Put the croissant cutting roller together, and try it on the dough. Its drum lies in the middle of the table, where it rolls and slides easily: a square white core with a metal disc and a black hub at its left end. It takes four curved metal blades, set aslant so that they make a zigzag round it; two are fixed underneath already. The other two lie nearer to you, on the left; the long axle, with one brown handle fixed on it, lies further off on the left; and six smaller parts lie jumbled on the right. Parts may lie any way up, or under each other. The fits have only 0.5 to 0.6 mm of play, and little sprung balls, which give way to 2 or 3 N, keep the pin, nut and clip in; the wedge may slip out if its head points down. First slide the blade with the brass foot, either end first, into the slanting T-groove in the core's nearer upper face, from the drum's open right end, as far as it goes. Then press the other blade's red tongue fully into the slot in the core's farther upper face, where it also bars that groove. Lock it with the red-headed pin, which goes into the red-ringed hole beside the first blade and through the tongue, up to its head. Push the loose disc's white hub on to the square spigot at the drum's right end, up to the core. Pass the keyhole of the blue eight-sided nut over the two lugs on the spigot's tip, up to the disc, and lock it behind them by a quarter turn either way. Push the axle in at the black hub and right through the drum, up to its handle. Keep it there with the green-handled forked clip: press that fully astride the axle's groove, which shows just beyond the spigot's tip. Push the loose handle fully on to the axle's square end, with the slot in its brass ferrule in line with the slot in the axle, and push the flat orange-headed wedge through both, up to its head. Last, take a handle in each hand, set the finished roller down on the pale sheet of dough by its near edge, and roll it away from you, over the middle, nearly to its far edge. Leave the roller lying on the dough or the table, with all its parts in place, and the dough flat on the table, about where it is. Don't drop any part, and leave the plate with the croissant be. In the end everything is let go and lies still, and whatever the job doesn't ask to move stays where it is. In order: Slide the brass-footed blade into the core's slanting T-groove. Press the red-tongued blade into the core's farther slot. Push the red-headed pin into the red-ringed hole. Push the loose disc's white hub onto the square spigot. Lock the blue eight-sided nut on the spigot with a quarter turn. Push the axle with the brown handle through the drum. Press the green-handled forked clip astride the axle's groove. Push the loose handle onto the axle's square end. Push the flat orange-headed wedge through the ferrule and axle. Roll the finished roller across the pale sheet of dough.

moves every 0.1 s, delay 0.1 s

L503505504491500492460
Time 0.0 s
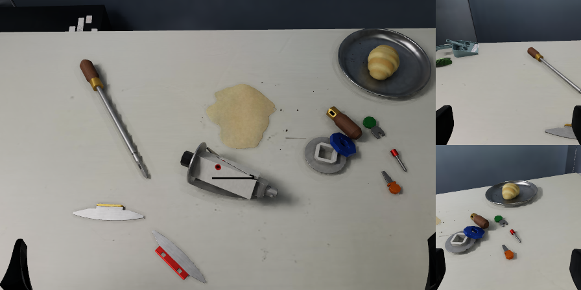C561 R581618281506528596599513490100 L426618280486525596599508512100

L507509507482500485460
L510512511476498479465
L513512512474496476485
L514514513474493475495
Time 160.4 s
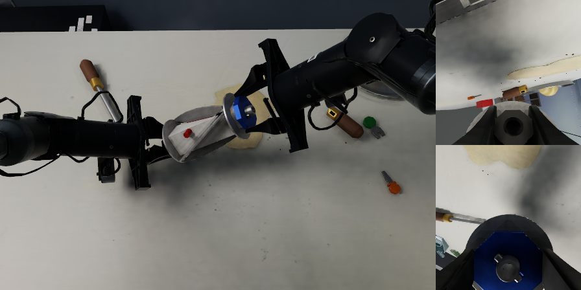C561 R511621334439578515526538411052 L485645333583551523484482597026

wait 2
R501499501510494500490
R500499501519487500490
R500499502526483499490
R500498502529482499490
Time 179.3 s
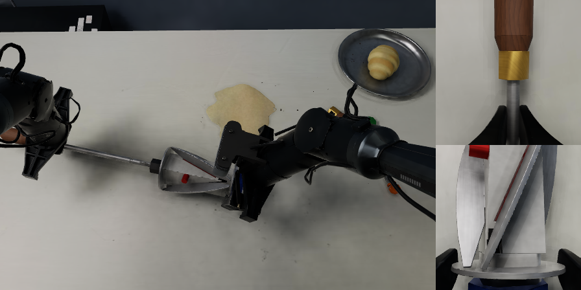C561 R507652316452587511523501597079 L427654336483597519523485596010

L504499498
L501498499
L500498499
L500498499
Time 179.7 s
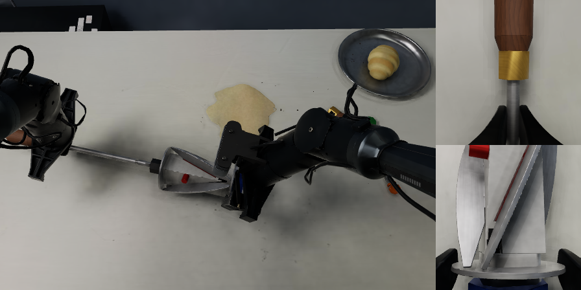C561 R507652316452587511523501597079 L429654336483597520523485596010

L500498499
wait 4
L513500496
L527500493
L537500490
L540501489
L539501488
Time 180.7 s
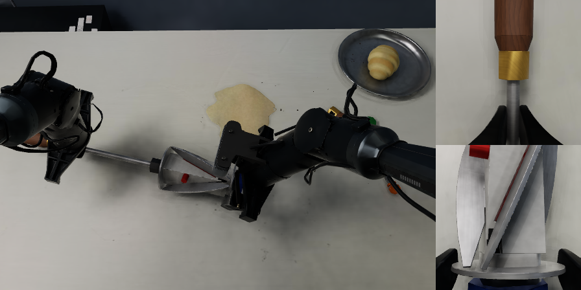C561 R507652316452587511523501597079 L438654334483596521524484596010

L538501488
L538501488
L538501489
L524501492
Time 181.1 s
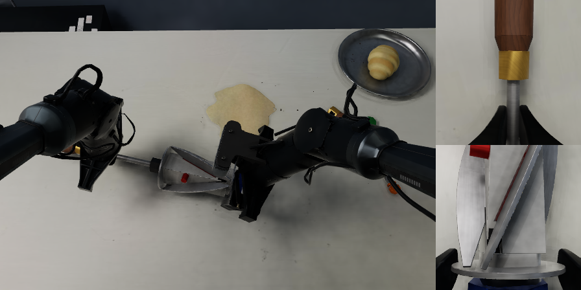C561 R507652316452587511523501597079 L452654331483596521524483596010

L512501497
L503502500
hold
L499502501
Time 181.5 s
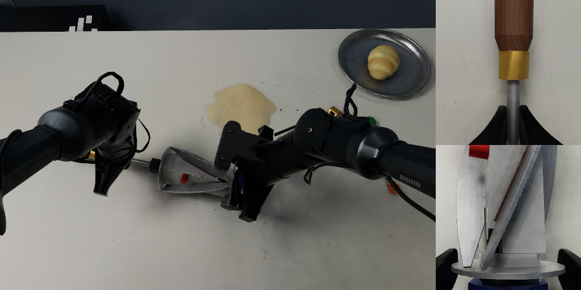C561 R507652316452587511523501597079 L456653329483596521523483596010

L499502501
L499502501
hold
hold
hold
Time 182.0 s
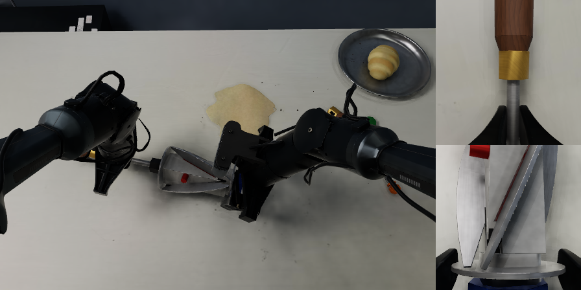C561 R507652316452587511523501597079 L456653330483596520523484596010

hold
L500501500500500501537
L500501500500500501537
L500501500500500501528
L500501499500500500508
hold
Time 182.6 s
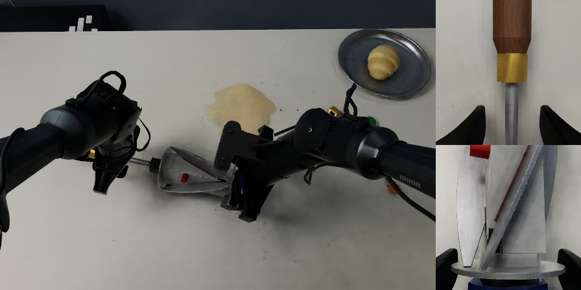C561 R507652316452587511523501597079 L456654330482596521524484596045

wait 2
L487501503503501495500
L473501508505502489500
L465500512507503486500
L464498514508503486500
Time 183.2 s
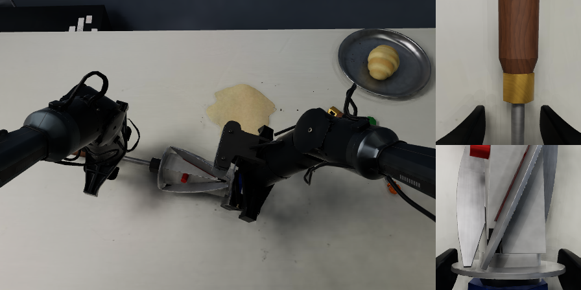C561 R507652316452587511523501597079 L451655330487597522524481595046

L470498512507504487500
L474498511507504489500
L479497510505503492500
L482497508504501494500
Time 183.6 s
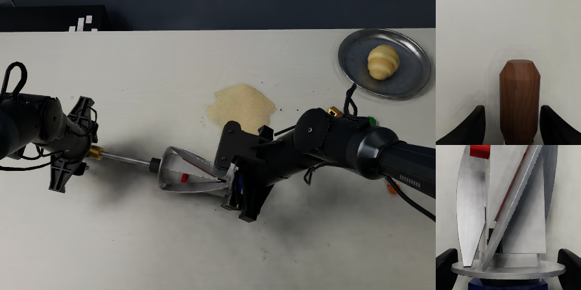C561 R507652316452587511523501597079 L440655333501596528523472593046

L489497506503500497500
L495497505503500498500
L498497504
L499498503
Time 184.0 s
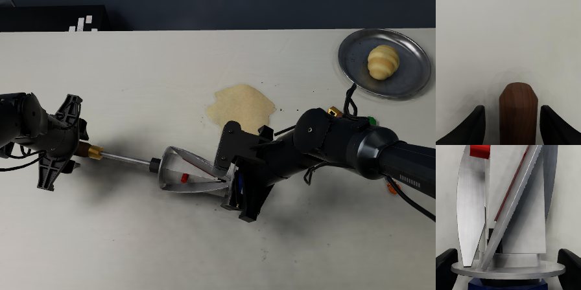C561 R507652316452587511523501597079 L437655334505595529523470593046

L499498503502500499460
L499498503502500500460
L499498502501500500469
L499499501501500500473
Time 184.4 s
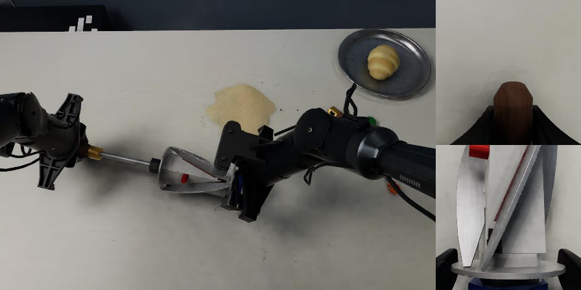C561 R507652316452587511523501597079 L437655335505595530523469592028

L499499501501500500473
L499499501501500500473
L511499498
L522499495
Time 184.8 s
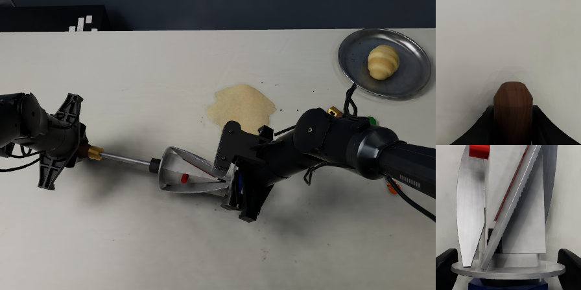C561 R507652316452587511523501597079 L437655335505595531523469592028

L531499492
L537499491
L539501489
L539501489
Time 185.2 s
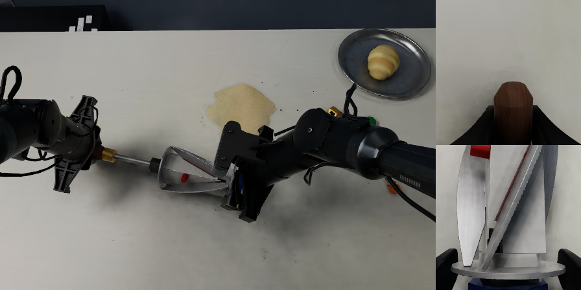C561 R507652316452587511523501597079 L445654333505595532523468592028

L536501490500500499490
L533502490
L527502491
L523502492
